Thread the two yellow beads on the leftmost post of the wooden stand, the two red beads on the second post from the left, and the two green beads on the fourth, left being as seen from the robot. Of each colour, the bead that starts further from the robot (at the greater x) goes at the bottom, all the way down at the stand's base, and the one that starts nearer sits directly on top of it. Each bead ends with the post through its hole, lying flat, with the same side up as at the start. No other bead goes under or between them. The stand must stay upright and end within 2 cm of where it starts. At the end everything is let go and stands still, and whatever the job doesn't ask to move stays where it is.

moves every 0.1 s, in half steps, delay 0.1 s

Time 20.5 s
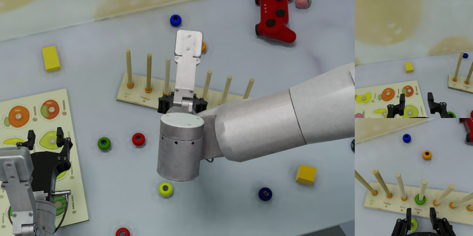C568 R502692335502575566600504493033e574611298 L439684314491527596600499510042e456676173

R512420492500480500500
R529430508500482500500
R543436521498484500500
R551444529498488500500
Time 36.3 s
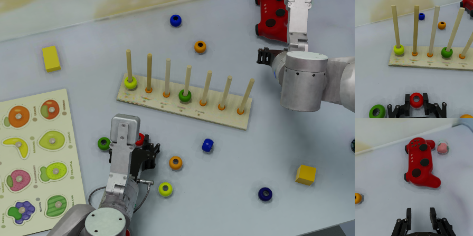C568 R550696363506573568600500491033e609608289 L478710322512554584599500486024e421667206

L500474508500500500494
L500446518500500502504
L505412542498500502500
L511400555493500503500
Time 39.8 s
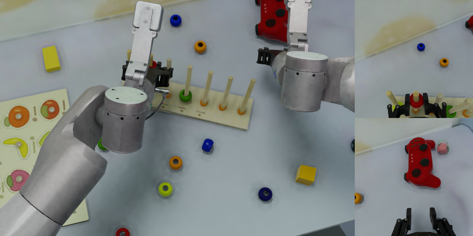C568 R550696363506573568600500491033e609608289 L484695353510567574599504484024e431654242

L491542492
L493534492
L493532492
L493526494
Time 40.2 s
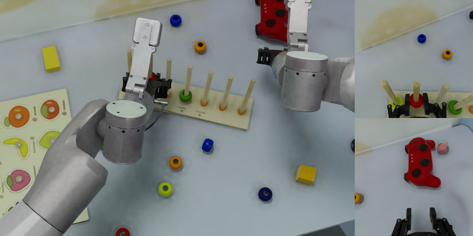C568 R550696363506573568600500491033e609608289 L484701352510567574599504484024e430656240

L493522496
L493518496
L495516497
L495516497
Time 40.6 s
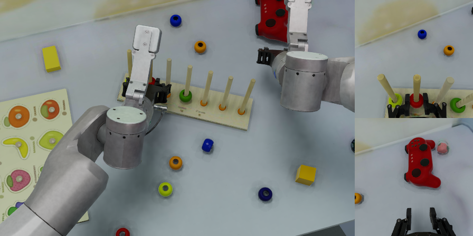C568 R550696363506573568600500491033e609608289 L484705351509567574599504484024e430657240

L495518497
L494512499500500502514
L494506499500500502509
L496502499500498500506
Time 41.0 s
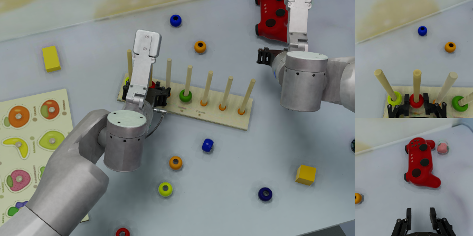C568 R550696363506573568600500491033e609608289 L483707351509567574599504484033e430657239

hold
hold
hold
hold
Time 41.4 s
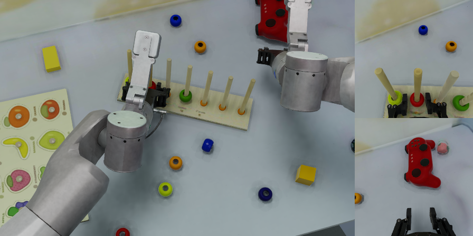C568 R550696363506573568600500491033e609608289 L483707351509567574599504485033e430658238

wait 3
L501486478
L501472455
L505472438504500499508
L506478432507498497508
L510488433505498497507
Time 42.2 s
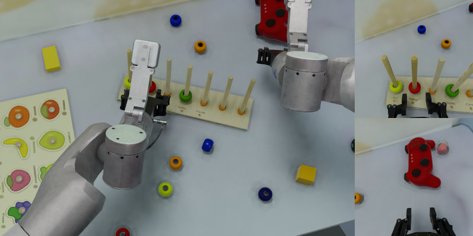C568 R550696363506573568600500491033e609608289 L483702340508565576599504486039e426660232

L512488433505498497500
L513486429507498497500
L513488427507498497500
L514490425507498497500
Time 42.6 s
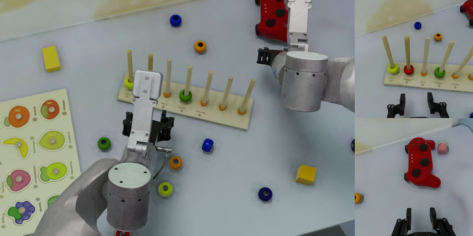C568 R550696363506573568600500491033e609608289 L485698327507561579599503489041e423663222

L516490424507498497500
L516492424505498497500e496518442
L516496424505498497500e498516440
L514502425505498497500
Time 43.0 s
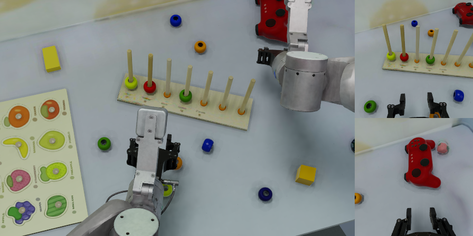C568 R550696363506573568600500491033e609608289 L488695313506557582600501491041e421665212

L512506433505498497500
L511506449
L510514463
L508518471
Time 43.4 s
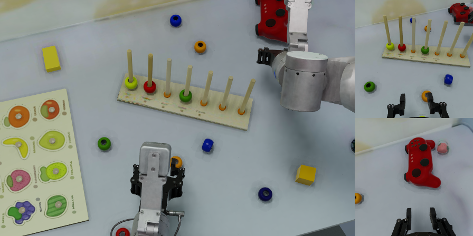C568 R550696363506573568600500491033e609608289 L490696303506554584600500493041e420666205

L505520475500500500500
L505518478e505506475
L504514482e507508477
L505514485
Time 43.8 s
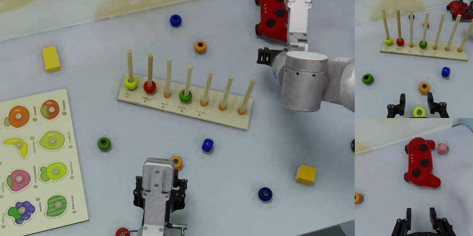C568 R550696363506573568600500491033e609608289 L491700299506554584600500493041e421667201

L504510489502500500500
L506510489
L505514485
L502510490
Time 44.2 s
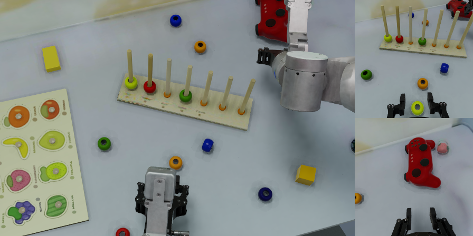C568 R550696363506573568600500491033e609608289 L492701297506553585600500493041e421667199

L501506496
hold
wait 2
L500522498
L500542498
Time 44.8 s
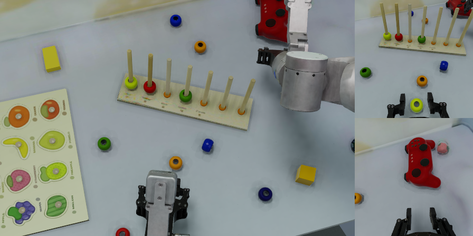C568 R550696363506573568600500491033e609608289 L492702297506553585600500493041e421667199

L501546496
L500534498
L502520498
L502512498
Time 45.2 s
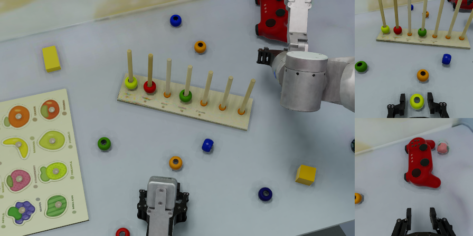C568 R550696363506573568600500491033e609608289 L491709297506553584600501493041e422668198

L502506498500500498494
L502502500500500498494
L500502500500500500488
L500500500500500500488
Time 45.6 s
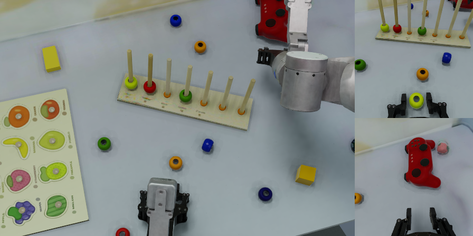C568 R550696363506573568600500491033e609608289 L492710297506553585600500493034e422668198

L500500500500500500488
L500500500500500500488
L500500500500500500488
L500500500500500500488
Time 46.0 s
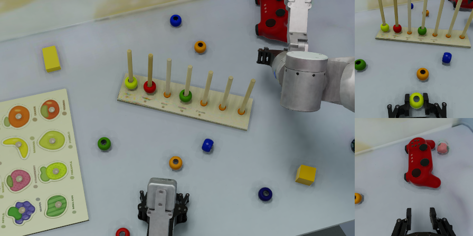C568 R550696363506573568600500491033e609608289 L492710297506553585600500493024e422668198

L500500500500500500494
L500500500500500500494
L496474511498500500494
L492450521498500500504
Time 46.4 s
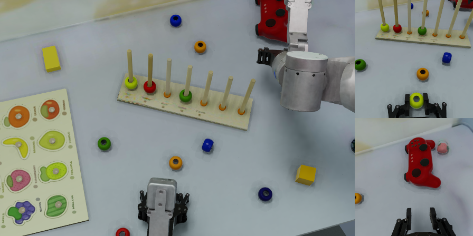C568 R550696363506573568600500491033e609608289 L492710296506555583600500493024e421667199

L481422551500502502500
L471418570498504502500
L467406589498504502500
L472406592497504504500
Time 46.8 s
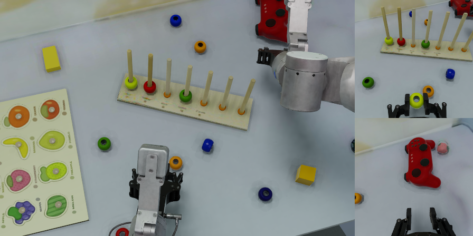C568 R550696363506573568600500491033e609608289 L487696307508559580599500490024e421666207

L477408601497504504500e523498576
L476420605496502501500e529492584
L478442595496502499500
L480460586498502502500
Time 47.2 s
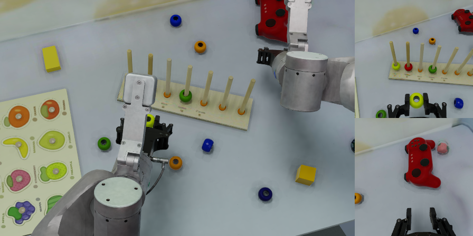C568 R550696363506573568600500491033e609608289 L483682326510562578599501487024e424664221

L482474576495502503500
L487482550
L485484552
L485490562496502501500e494462548
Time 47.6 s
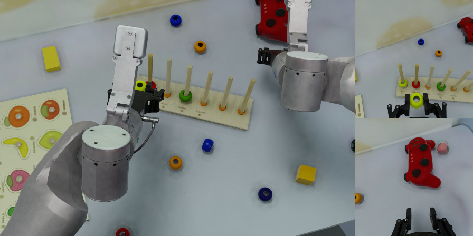C568 R550696363506573568600500491033e609608289 L481679337510564576599501486024e425659231

L481488570e492452556
L483486554
L487494542500502502500
L492500539
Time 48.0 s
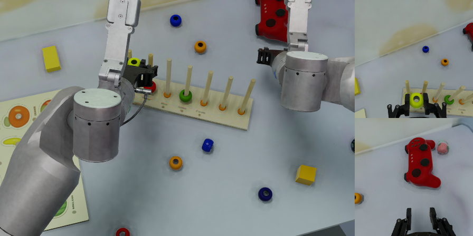C568 R550696363506573568600500491033e609608289 L478678348511566575599502484024e425653239

L490498537
L494498527
L493498523
L496500520e493478515
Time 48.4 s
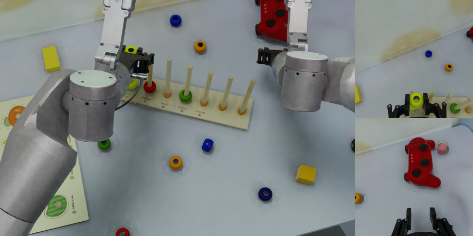C568 R550696363506573568600500491033e609608289 L476678354511566574599502484024e425650242

L497500516e493478515
L493498515
L490500516
L492500517
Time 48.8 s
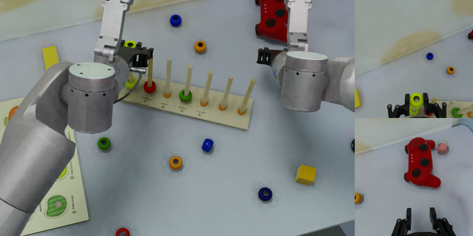C568 R550696363506573568600500491033e609608289 L475678357510566574599502484024e425648244

L498498510
L501498504
hold
hold
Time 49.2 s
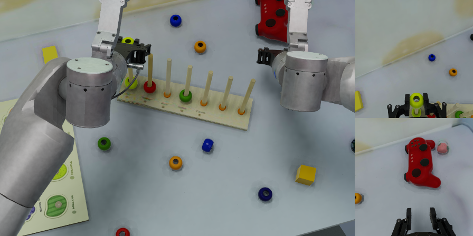C568 R550696363506573568600500491033e609608289 L475678358510566574599502484024e425647245

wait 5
L500506498
L500512498
L499514496
L497512495
L496510497
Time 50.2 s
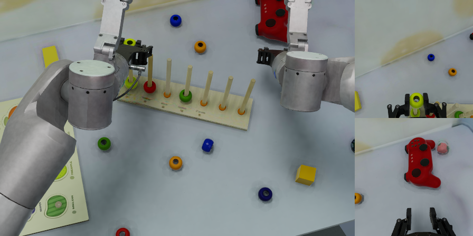C568 R550696363506573568600500491033e609608289 L475680358511566575599502484024e425647244

L496508497
L496508497
L496510497
L496514497
